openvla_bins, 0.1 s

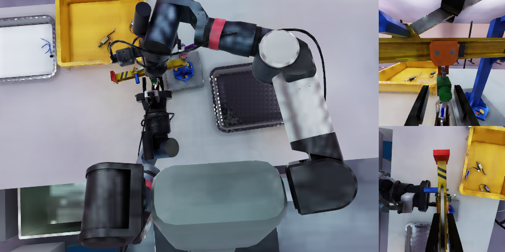R -121 -189 908, -26 17 95, -22 -97 12, 9. L -128 -165 1027, -11 -99 8, 99 -11 2, 44. Camera 1138, 0 -11 -99

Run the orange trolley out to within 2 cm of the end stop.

128 128 128 128 128 128 51 126 127 118 137 127 120 202
